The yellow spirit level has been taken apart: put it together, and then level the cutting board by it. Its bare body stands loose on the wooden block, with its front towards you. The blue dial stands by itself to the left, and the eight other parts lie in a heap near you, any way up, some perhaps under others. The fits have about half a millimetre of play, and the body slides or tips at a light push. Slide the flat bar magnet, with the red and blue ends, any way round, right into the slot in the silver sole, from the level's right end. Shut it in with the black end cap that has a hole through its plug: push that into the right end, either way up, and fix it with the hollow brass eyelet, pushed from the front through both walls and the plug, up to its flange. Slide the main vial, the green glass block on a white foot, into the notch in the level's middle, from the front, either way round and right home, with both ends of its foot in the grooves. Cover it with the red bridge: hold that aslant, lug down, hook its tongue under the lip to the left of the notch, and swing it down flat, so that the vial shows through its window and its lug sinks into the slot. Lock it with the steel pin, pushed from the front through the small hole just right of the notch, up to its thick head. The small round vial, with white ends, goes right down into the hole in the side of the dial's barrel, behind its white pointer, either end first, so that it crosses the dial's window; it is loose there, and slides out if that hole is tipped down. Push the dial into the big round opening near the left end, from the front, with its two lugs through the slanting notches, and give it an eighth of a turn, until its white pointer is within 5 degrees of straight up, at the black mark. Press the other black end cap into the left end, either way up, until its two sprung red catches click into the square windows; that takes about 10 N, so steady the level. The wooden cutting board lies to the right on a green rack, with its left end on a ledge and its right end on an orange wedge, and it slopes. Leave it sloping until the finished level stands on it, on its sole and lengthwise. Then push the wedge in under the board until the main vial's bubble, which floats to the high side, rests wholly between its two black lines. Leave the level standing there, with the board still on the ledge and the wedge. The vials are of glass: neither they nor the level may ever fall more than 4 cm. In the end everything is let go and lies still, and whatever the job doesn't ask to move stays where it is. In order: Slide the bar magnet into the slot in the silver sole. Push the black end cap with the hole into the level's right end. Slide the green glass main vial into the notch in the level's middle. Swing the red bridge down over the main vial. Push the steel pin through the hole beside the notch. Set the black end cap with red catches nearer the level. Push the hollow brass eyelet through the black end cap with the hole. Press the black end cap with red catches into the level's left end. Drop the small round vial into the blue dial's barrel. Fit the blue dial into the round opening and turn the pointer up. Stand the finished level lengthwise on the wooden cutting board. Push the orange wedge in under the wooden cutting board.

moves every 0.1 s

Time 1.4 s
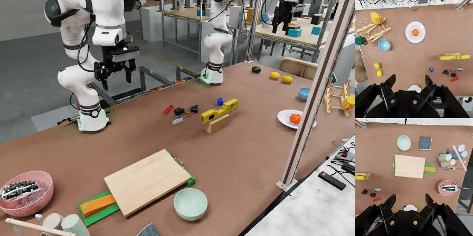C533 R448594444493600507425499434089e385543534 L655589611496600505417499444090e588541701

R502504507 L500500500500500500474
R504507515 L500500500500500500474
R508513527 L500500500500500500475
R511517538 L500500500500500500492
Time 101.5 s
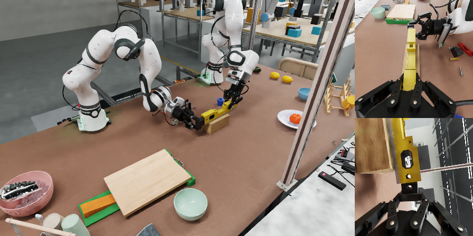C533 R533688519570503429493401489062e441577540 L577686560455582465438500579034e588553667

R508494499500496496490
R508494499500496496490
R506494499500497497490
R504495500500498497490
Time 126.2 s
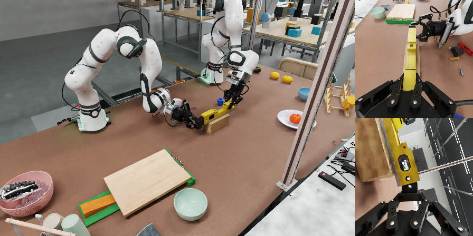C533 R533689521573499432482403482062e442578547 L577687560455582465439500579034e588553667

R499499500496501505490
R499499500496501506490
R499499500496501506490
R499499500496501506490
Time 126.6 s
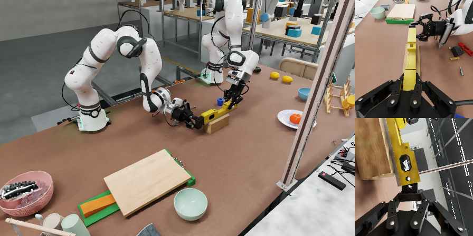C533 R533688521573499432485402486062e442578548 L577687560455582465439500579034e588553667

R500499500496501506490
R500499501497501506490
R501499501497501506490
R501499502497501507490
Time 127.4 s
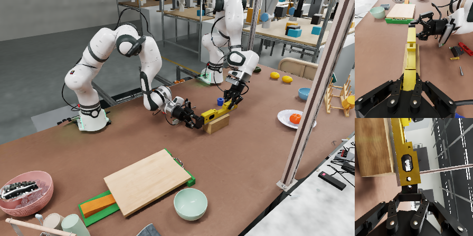C533 R533687521571501430492401490062e441576548 L577687560455582465439500579034e588553667

R504499506497501505490
R505499507496501505490
R506499508496500504490
R507499508497500503490
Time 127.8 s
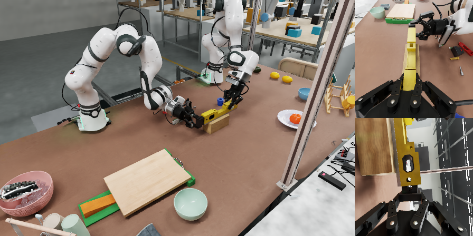C533 R533687521570502428496400493062e441576549 L577687560455582465439500579034e588553667

R508499509498500503490
R509499509498500503490
R509499509499499503490
R509499509
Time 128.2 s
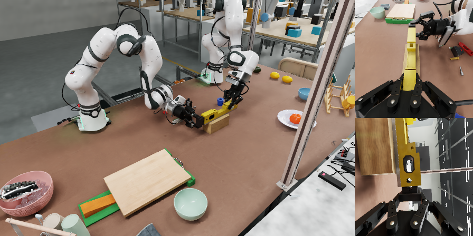C533 R534687522569502427498400495062e441576549 L577687560455582465439500579034e588553667

R509500509
R509500509
R509500509
R509500509
R509500509
R509500509
R508500509
R508500509
R508500509
R508500509
R508500509
R508500509
R508500509
R508500509
R508500509500499501490
R508500508
R508500508499500500490
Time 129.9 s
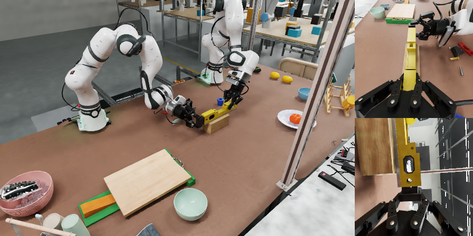C533 R534687522569502427498400495062e441576549 L577687560455582465439500579034e588553667

R508500507499501500490
R508500507
R508500506499502499490
R508500506498502498490
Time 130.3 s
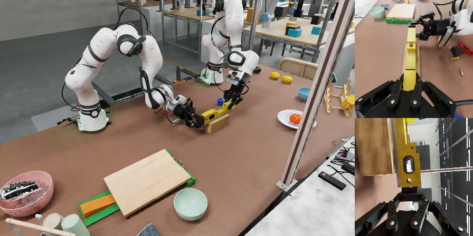C533 R534687522567503426498400494062e441576550 L577687560455582465439500579034e588553667

R508500506498502498490
R508500505498502498490
R508500505499501499490
R508500505
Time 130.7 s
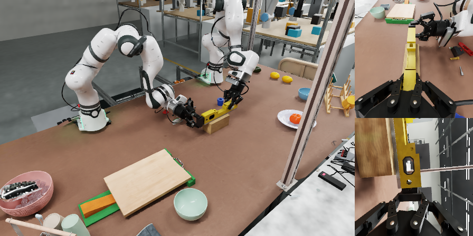C533 R534687522566502425497400494062e442577550 L577687560455582465439500579034e588553667

R508500505500501501490
R508500506
R509500506
R509500507
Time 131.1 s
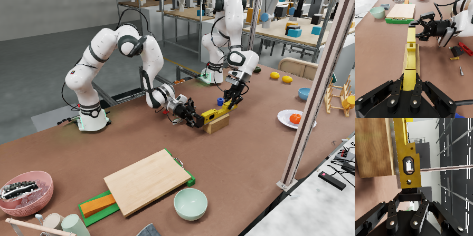C533 R534687522565503424497400494062e442577550 L577687560455582465439500579034e588553667

R510500507
R510500508499498500490
R510500508
R510500508
R510500508
R510500508
R510500508
R510500508
R510500508
R510500508
R510500508
R510500508
R510500508
R510500508
R510500508
R510500508
R510500508
R510500508
R511500507
R511499507
R512499506499498501490
R512498506
R512498506
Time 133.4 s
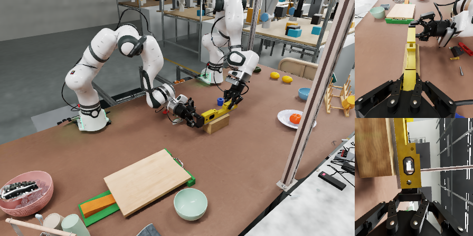C533 R534687522565503424498400495062e442577550 L577687560455582465439500579034e588553667

R512498505
R512497505498499500490
R512497505
R512496505
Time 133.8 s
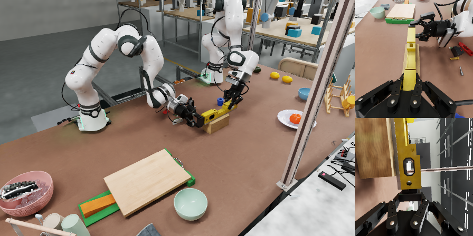C533 R535687523565503424498400495062e442577550 L577687560455582465439500579034e588553667

R511497505
R510497505
R509497504500499500490
R508497504501499501490
R507497504502499502490
R507497505503499503490
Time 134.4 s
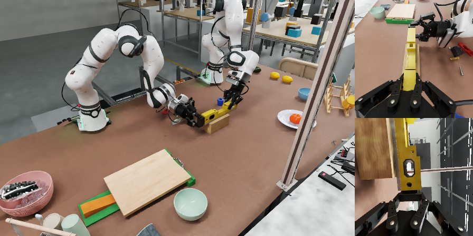C533 R535687523565503424499400495062e442577550 L577687560455582465439500579034e588553667

R507498505503499502490
R507498505502499502490
R507499505
R507499505500498500490
R507500505
R507500505
R507500505
R507500505
R507500505
R507500505
R507500505
R507500505
R507500505
R507500505
R507500505
R507500505
R507500505
R507500505
R507500505
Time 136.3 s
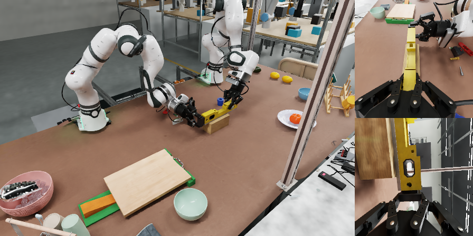C533 R535687523564504424499400494062e442577550 L577687560455582465439500579034e588553667

R505500504500499500518
R504500503500499500518
R502501502500499500518
R500500499499500500514
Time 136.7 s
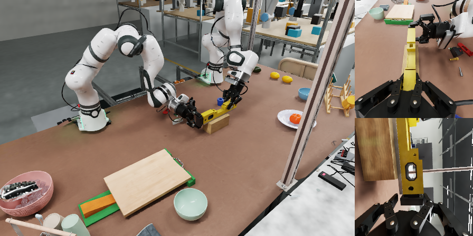C533 R536688524565506424501400492079e442577550 L575687560454582466440500580034e588553666

R497496496 L506500501
R497494495497501498500 L511500501
R497493495497501498500 L512500501
R497492495497501498500 L511500501
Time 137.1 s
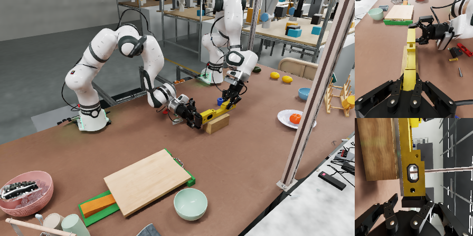C533 R536689524565507424501400492080e442578550 L575686560454582466440500580034e587553666

R497491495497501498500 L511500501
R497491495497501498500 L509500501
R497491495497500498500 L506500501
R497493495 L502500502
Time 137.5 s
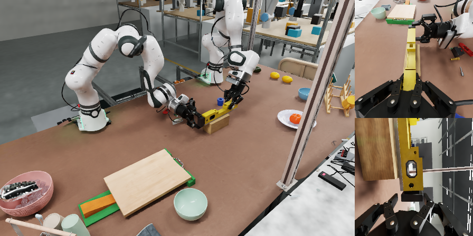C533 R536688523565506424500400493080e442578550 L578687560455582465438500579034e588553667

R494495494499497499500 L499500502
R491497492499494499500 L498500502
R487497489500488499500 L498500502
R482496485501484498500 L498500502
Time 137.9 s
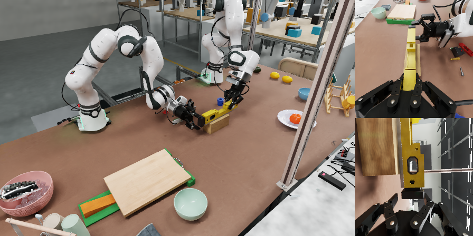C533 R534689521568503427500400496080e442577549 L578687560455582465438500579034e588553667

R479494484501483498500 L498500502
R478492485502483498500 L498500502
R482491491503487499500 L498500502
R487490496503490499500 L498500502
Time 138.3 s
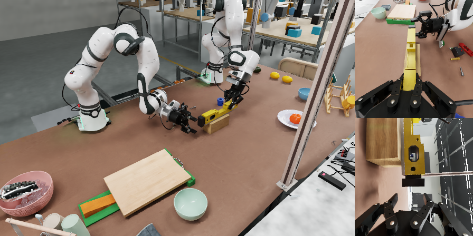C533 R530689516577501436499400497080e440575546 L578687560455582465438500579034e588553667

R492488501503494500500 L498500502
R496486504503495500500 L498500501
R497479504503496500500 L498500501
R498473503503496500500 L498500501
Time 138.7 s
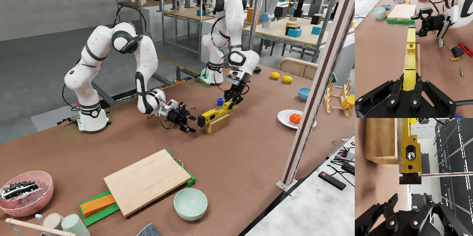C533 R529687515579501438499400497080e438572545 L578687560455582465438500578034e588553667

R497468502503497500500 L498500501
R496466501503497500500
R495470501502497501500
R495476500502497501500
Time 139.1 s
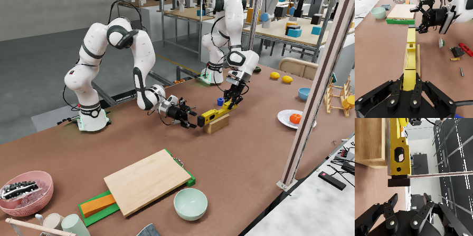C533 R529679515579501439498400495080e433566546 L577687560455582465438500578034e588553667

R496484502501498502500
R499490504501498502500
R502494507501498502500
R506496509
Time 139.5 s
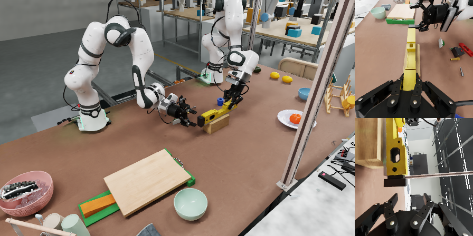C533 R529677515579501439498400495080e431564546 L577687560455582465438500579034e588553667

R509495512
R512495514
R513496514
R513497513
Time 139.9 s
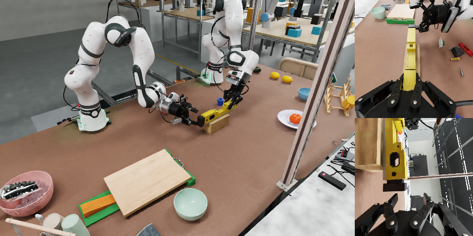C533 R532676518580501440498400495080e431564546 L577687560455582465438500579034e588553667

R512498512
R512500512
R511501512
R510503511
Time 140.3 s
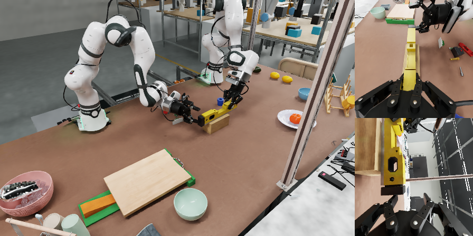C533 R534675520581501441498400495080e431564547 L577687560455582465438500579034e588553667

R509504510
R508505509
R507505507
R506505507
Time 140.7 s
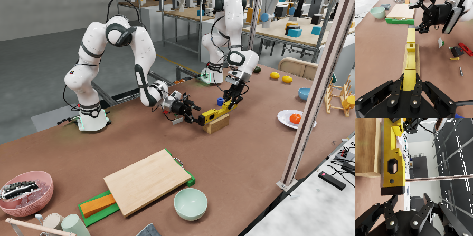C533 R535675521581501441498400495080e432565547 L577687560455582465438500579034e588553667

R505504507
R503504506
R499504502
R494503499
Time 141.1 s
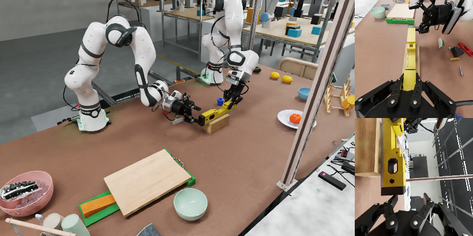C533 R535675521580502441498400495080e432565547 L577687560455582465438500579034e588553667

R486503500
R478503500
R473502504
R473498507
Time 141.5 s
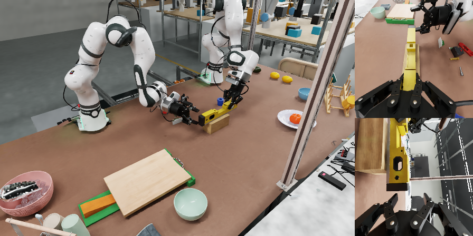C533 R532678521580504441501400495080e432565547 L577687560455582465438500579034e588553667

R475493509
R478489510
R480488508
R483487505502500497500
